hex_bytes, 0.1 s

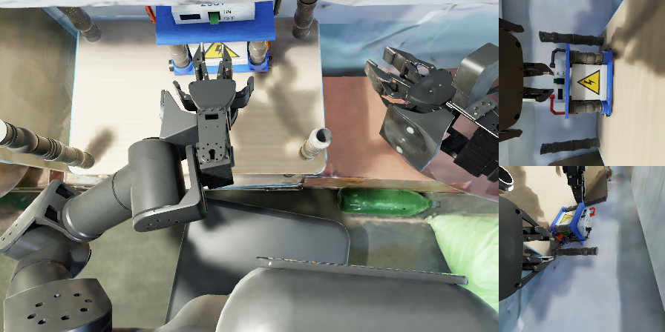R 227 516 262, -52 34 78, 83 0 55, 32. L -64 527 283, -6 26 96, -100 -1 -6, 30. Camera 730, 0 99 16, 100 0 0

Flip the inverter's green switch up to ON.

800800800800800800B078387FF7B88197B9812B6A
